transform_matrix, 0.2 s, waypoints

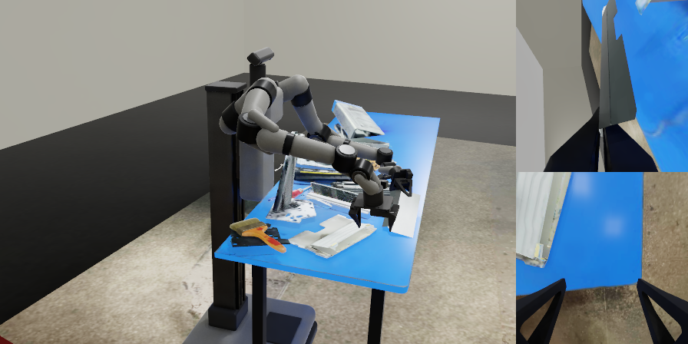R 523 -368 141, 8 25 -96, 99 -9 6, 88. L 593 78 73, 48 -81 -33, -16 29 -94, 2. Base. Camera 664 -1829 830, -31 89 -34, 95 33 0
right matrix: 0.075 0.994 0.080 0.523 0.964 -0.093 0.251 -0.368 0.257 0.059 -0.965 0.141; gripper: 0.088
left matrix: -0.866 -0.158 0.475 0.593 -0.501 0.293 -0.815 0.078 -0.010 -0.943 -0.333 0.073; gripper: 0.002
base: 0.000 0.000 0.000

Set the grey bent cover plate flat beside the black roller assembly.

right matrix: 0.074 0.994 0.078 0.523 0.964 -0.092 0.251 -0.368 0.257 0.057 -0.965 0.141; gripper: 0.090
left matrix: -0.867 -0.157 0.473 0.592 -0.498 0.289 -0.817 0.078 -0.008 -0.944 -0.329 0.074; gripper: 0.011
